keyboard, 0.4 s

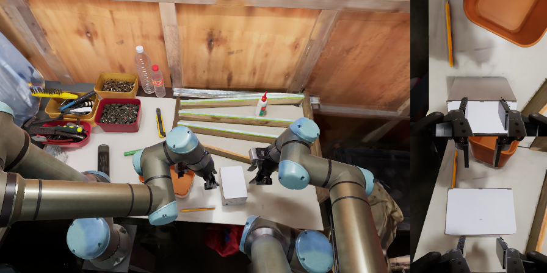R 180 862 368, -33 94 -3, -9 0 100, 44. L 40 864 357, 34 94 3, -9 0 100, 44. Camera 1007, 1 85 53, 100 -1 0

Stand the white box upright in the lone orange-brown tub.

R> d1 f24 w1 L> d2 f24 w2
